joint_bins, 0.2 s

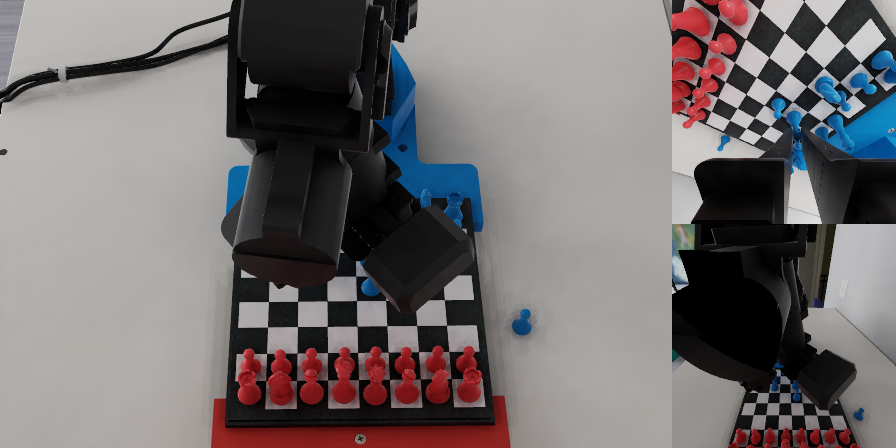R joints -10 83 36 -54 -11 43, 160 6 58, -14 22 -97, -81 -58 -2, 7. Camera 582 -33 659, -58 2 -81, 3 100 0

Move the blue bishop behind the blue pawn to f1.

128 122 135 115 128 128 14
